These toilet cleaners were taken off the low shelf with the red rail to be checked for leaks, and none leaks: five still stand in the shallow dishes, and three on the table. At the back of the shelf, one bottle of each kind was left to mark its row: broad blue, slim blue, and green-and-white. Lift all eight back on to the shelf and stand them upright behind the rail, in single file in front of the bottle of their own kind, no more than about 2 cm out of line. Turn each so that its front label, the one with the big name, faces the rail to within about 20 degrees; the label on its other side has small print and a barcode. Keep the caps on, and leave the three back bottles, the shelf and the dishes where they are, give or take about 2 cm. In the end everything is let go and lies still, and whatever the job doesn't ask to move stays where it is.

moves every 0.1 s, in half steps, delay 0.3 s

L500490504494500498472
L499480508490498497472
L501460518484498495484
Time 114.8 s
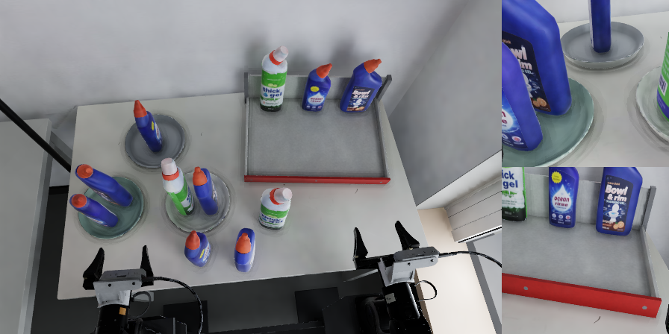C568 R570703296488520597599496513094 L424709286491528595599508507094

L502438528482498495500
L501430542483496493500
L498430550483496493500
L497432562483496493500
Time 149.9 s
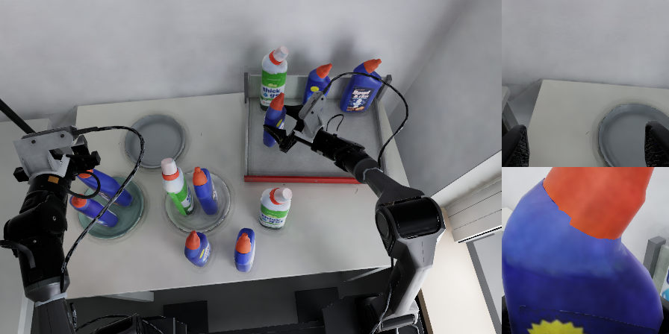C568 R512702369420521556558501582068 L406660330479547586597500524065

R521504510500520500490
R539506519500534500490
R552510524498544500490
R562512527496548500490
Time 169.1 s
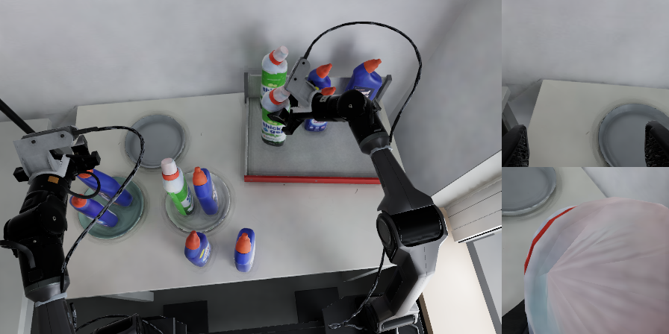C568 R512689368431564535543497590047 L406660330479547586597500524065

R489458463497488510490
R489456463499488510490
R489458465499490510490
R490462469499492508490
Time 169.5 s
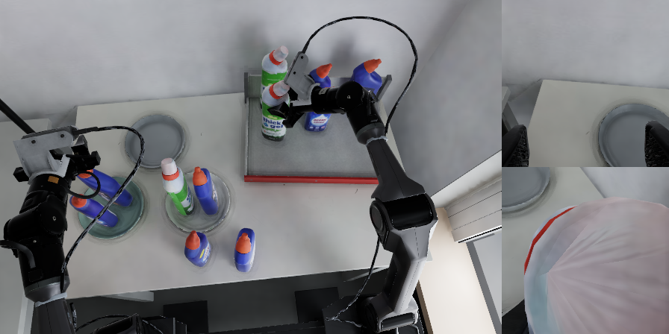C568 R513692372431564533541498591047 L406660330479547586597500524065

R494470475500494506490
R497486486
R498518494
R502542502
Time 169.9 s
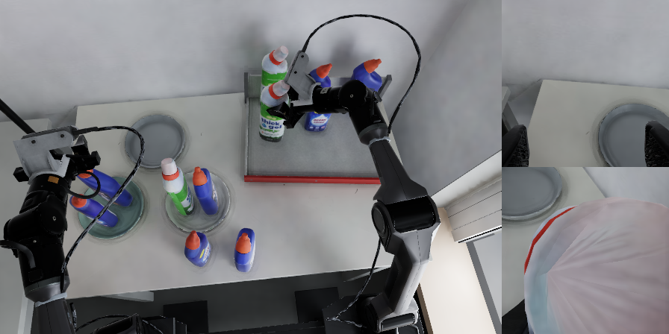C568 R511687369427562531538499593047 L406660330479547586597500524065

R502542504
R501538508
R501534508
R501534508
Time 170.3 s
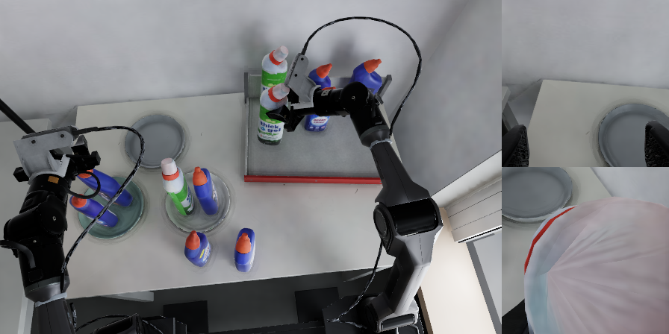C568 R511689367426561528536500593047 L406660330479547586597500524065

R502532506
R502530504
R500530504496502500490
R500530504
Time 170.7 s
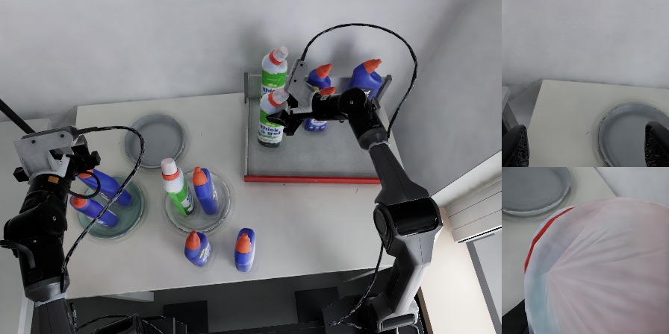C568 R511693367426561529536499593047 L406660330479547586597500524065

R500530502
R498528502
R498524502
R498520502
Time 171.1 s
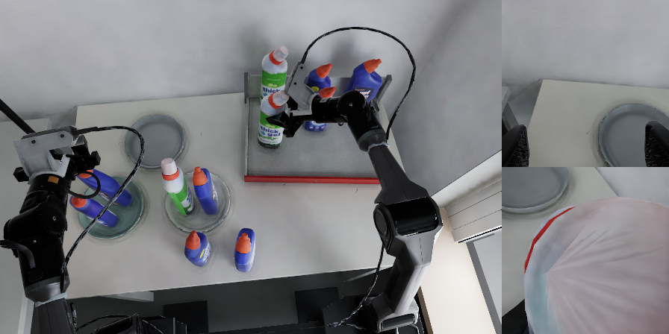C568 R511695368426561530537499593047 L406660330479547586597500524065

R498518500
R498516500
R498516500
R498514500
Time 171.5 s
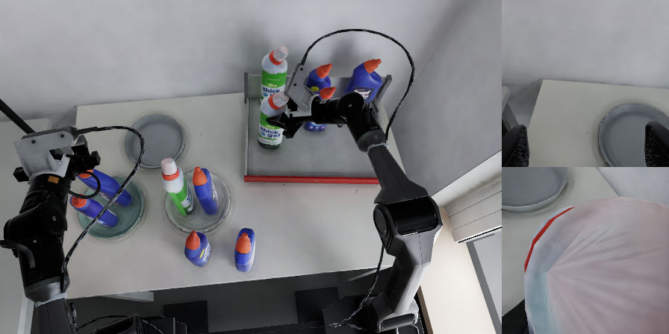C568 R511696368426561530537499593047 L406660330479547586597500524065

R498510500
R498504498
R500504498
R498504498
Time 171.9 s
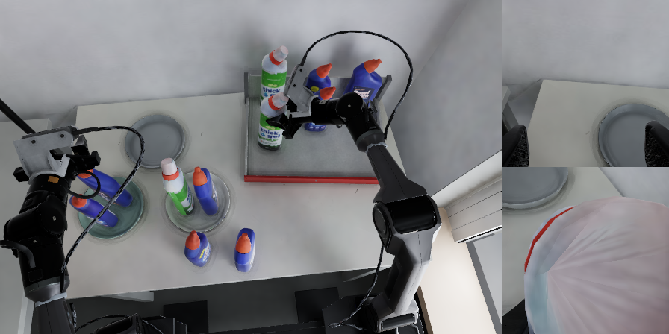C568 R511698368427561530537500593047 L406660330479547586597500524065

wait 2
R500502498498498498540
R500502498498498498540
R500506496498498498537
R500522494494498498517
R500526494492498497505
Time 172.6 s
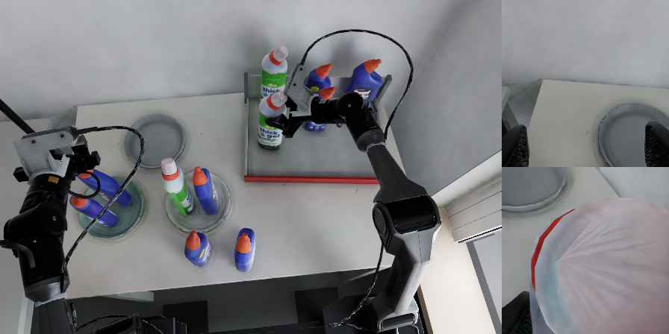C568 R511696369426560531538499593066 L406660330479547586597500524065

R500526494494498498500
R502522496494498498500
R502520498
R519502493
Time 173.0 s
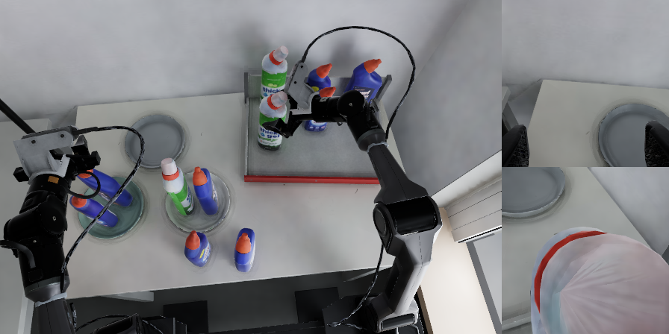C568 R511694369426559531537498593093 L406660330479547586597500524065

R535484487502500502500
R554466476
R565448467508500505500
R547448460508498505500
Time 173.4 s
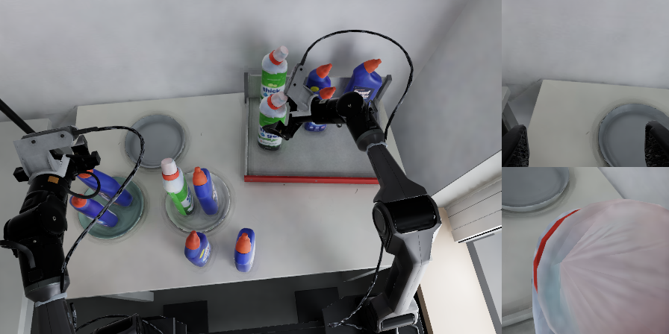C568 R512697368426561529537501593093 L406660330479547586597500524065

R530458454506496504500
R503472438504492500500
R486482425502490496500
R484488445502492496500
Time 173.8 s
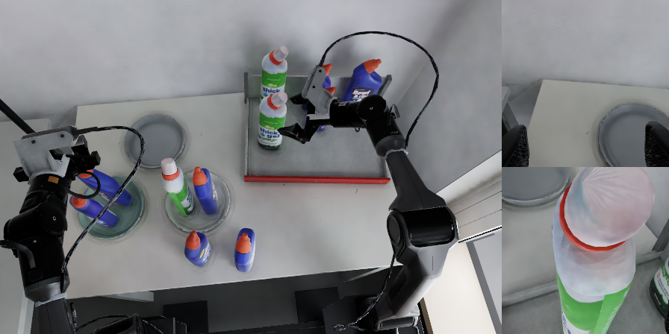C568 R520692364426560530538500593093 L406660330479547586597500524065

R472496444502490494500
R465504439503488490500
R466508443501488490500
R458508444501488490500
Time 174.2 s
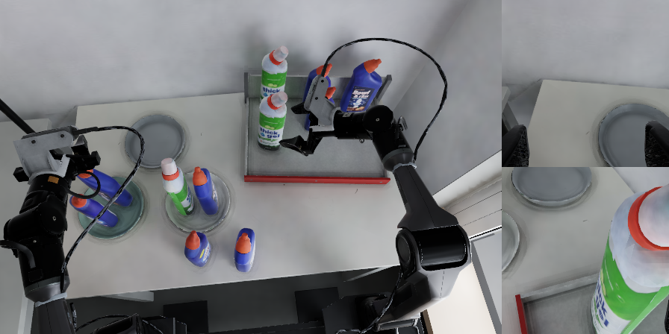C568 R520688353425560528534499594093 L406660330479547586597500524065

R452512446501488490500
R448514446499486490500
R440518449499480488500
R436522453499478486500
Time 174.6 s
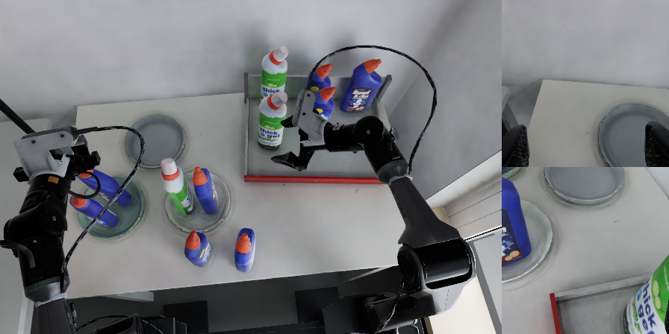C568 R513688342425563522526497597093 L406660330479547586597500524065

R437522459499476486500
R434522467499476488500
R440524475495480490500
R445524482495482490500
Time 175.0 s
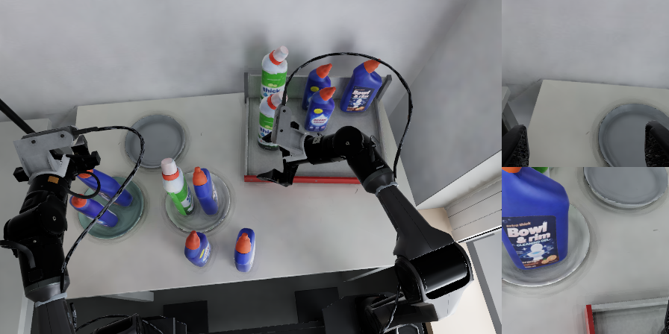C568 R503689332427567513514496599093 L406660330479547586597500524065

R455522486495486492500
R463518489497488492500
R476514496498492494500
R482514499498494496500
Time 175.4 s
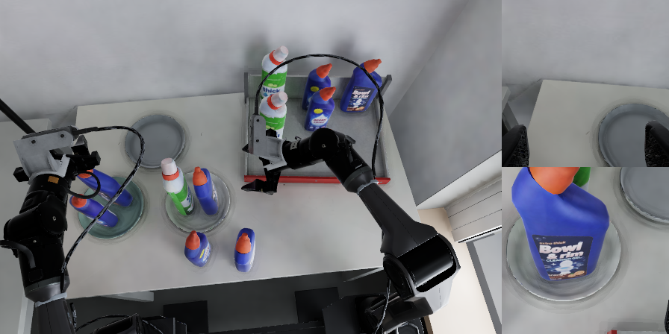C568 R494691327429571503502497600093 L406660330479547586597500524065

R482514499498496496500
R482514499498496496500
R480512496498496496500
R482512497498494496500
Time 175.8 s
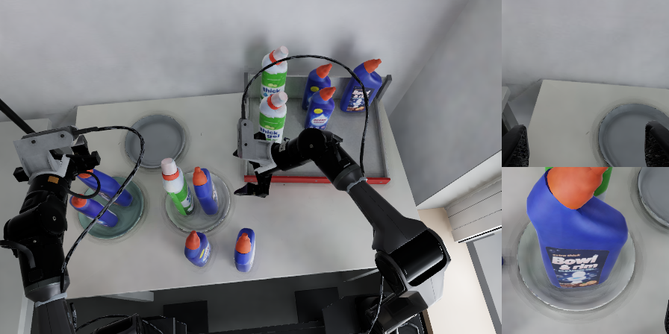C568 R489693325431572499497499600093 L406660330479547586597500524065

R482512499498494496500
R486512499
R492510501
R496508504
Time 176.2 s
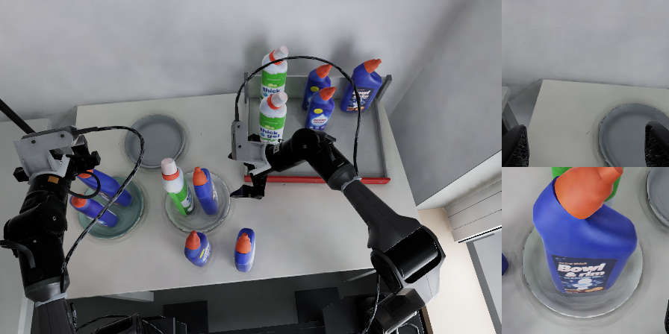C568 R487693323431573496494500600093 L406660330479547586597500524065

R498508506
R498508506
R498508506
R498506506
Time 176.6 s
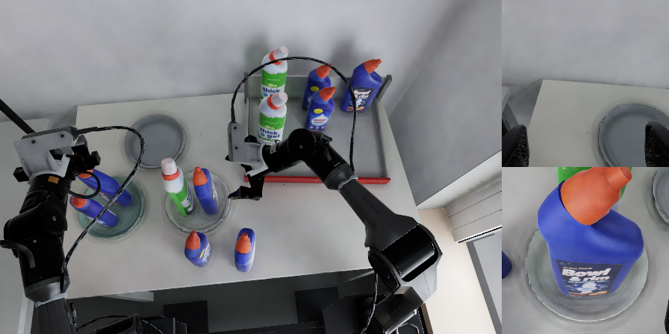C568 R486694323432573495493501600093 L406660330479547586597500524065

R498502504
hold
hold
hold
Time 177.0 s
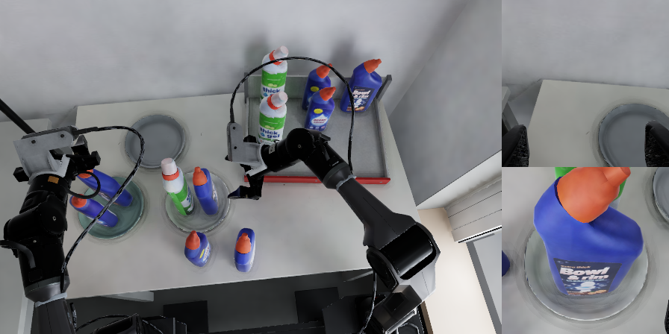C568 R485695323433574495493501600093 L406660330479547586597500524065

hold
R488504501
R474508502
R454516502
R442520503
R436524503
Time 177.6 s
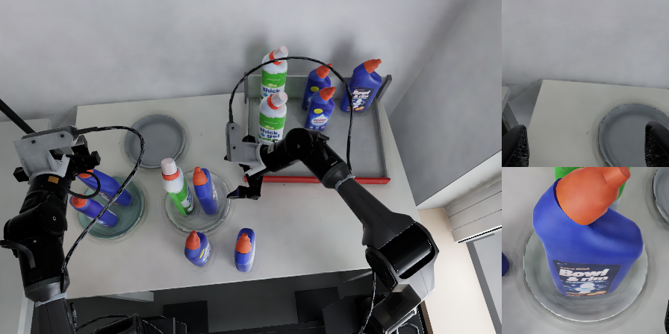C568 R484695323433574494492501600093 L406660330479547586597500524065

R436526503
R445530508
R457530511
R471520512504502502500
